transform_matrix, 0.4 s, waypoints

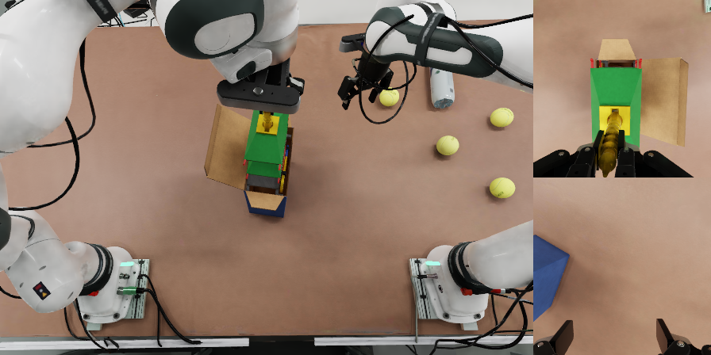R 435 -233 253, -26 9 -96, 35 -92 -18, 88. L 272 26 498, 0 0 -100, 16 99 0, 19. Camera -81 21 1039, 35 1 -94, 0 -100 -1
right matrix: 0.901 0.347 -0.259 0.435 0.380 -0.921 0.088 -0.233 -0.208 -0.177 -0.962 0.253; gripper: 0.088
left matrix: -0.988 0.158 0.001 0.272 0.158 0.988 0.004 0.026 -0.001 0.004 -1.000 0.498; gripper: 0.019

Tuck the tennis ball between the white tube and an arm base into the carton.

right matrix: 0.650 0.731 -0.206 0.429 0.725 -0.679 -0.121 -0.398 -0.228 -0.071 -0.971 0.183; gripper: 0.089
left matrix: -0.988 0.156 0.003 0.272 0.156 0.988 0.004 0.026 -0.002 0.004 -1.000 0.498; gripper: 0.000
